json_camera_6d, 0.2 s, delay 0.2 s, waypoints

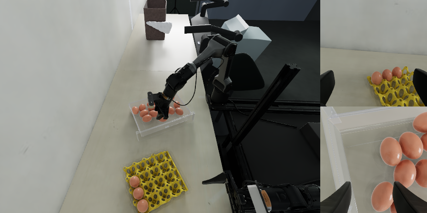R -13 37 799, -35 64 68, -17 -76 63, 49. L 148 279 437, -99 11 7, -4 -78 62, 98. Camera 736, 0 -67 -75
{"right": {"position": [-0.013, 0.037, 0.799], "rotation": [-0.920, -0.101, -0.379, -0.175, -0.760, 0.626], "gripper": 0.049}, "left": {"position": [0.148, 0.279, 0.437], "rotation": [-0.120, -0.616, -0.779, -0.041, -0.781, 0.624], "gripper": 0.098}}

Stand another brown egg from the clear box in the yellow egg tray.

{"right": {"position": [-0.007, 0.018, 0.821], "rotation": [-0.979, -0.101, -0.175, -0.045, -0.738, 0.673], "gripper": 0.049}, "left": {"position": [0.148, 0.279, 0.437], "rotation": [-0.120, -0.615, -0.779, -0.040, -0.781, 0.623], "gripper": 0.098}}
